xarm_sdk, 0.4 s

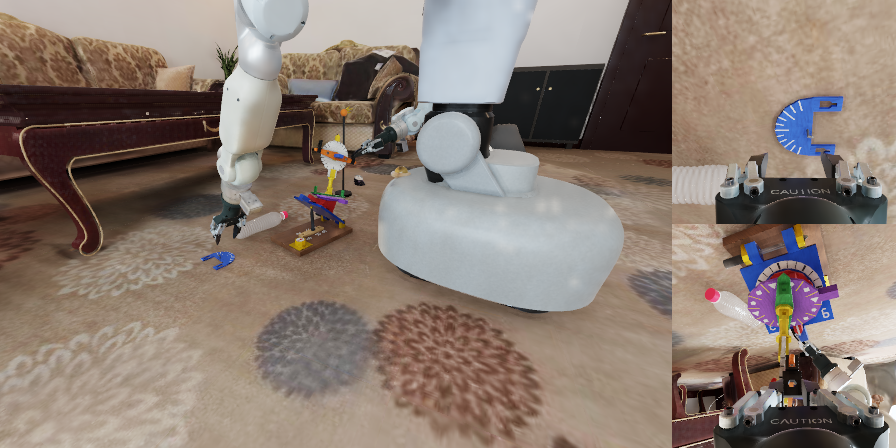R 371 -118 282, 44 82 -36, -85 51 14, 19. L 579 349 73, 50 -8 -86, 16 99 0, 57. Camera -126 840 474, 47 -78 -41, -86 -52 0
right.set_servo_cartesian([371.2, -118.1, 281.6, 159.3, 67.2, -140.5])
right.set_gripper_position(163)
left.set_servo_cartesian([578.9, 349.3, 73.0, 180.0, 30.2, 170.9])
left.set_gripper_position(479)

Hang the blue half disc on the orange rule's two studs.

right.set_servo_cartesian([371.0, -118.1, 281.7, 159.3, 67.0, -140.5])
right.set_gripper_position(0)
left.set_servo_cartesian([579.0, 349.5, 52.2, 179.9, 30.1, 170.8])
left.set_gripper_position(488)
